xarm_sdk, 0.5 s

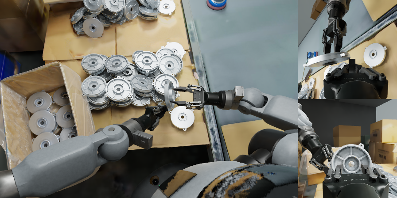R 328 -210 240, 66 75 -1, 75 -66 0, 49. L 312 -163 196, 13 -81 -58, -54 43 -72, 19. Camera 116 54 983, 31 -22 -92, -58 -82 0
right.set_servo_cartesian([327.8, -209.7, 240.0, -159.0, -89.2, 27.7])
right.set_gripper_position(410)
left.set_servo_cartesian([311.9, -162.6, 195.6, -128.6, -22.5, -154.1])
left.set_gripper_position(154)

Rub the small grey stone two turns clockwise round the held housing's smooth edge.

right.set_servo_cartesian([327.5, -208.6, 241.5, -155.6, -89.4, 24.4])
right.set_gripper_position(42)
left.set_servo_cartesian([355.4, -203.0, 186.5, -128.4, -22.3, -154.1])
left.set_gripper_position(0)
